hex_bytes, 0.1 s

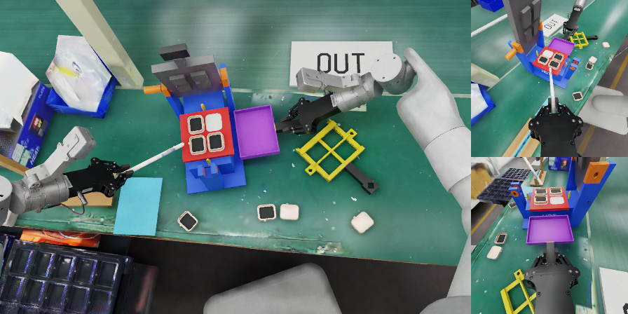R 38 782 378, -81 57 -11, -12 1 99, 20. L -323 689 240, 56 71 43, 61 0 -79, 10. Camera 857, -11 93 35, 99 12 0

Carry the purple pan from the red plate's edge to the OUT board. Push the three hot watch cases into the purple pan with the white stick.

800800800800800800ED8800800800800800800FFF
